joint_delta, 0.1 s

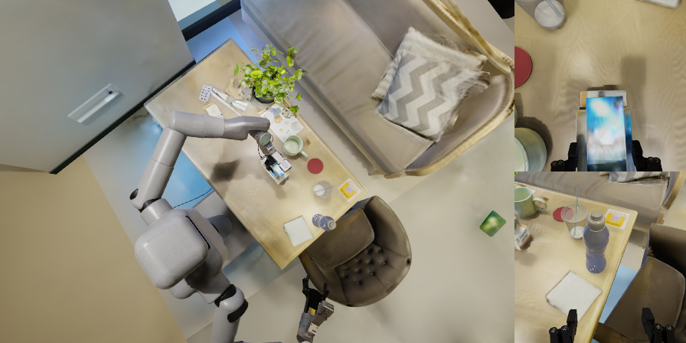R joints -52 31 75 -126 31 45 67, 253 -447 307, 75 29 -59, 35 -94 -1, 70. L joints -95 27 118 -72 -59 20 -47, 485 31 139, 0 -50 -87, -100 1 -1, 59. Camera 275 -44 1366, 10 9 -99, 74 -67 1

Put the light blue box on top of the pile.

L498502499496500501500501
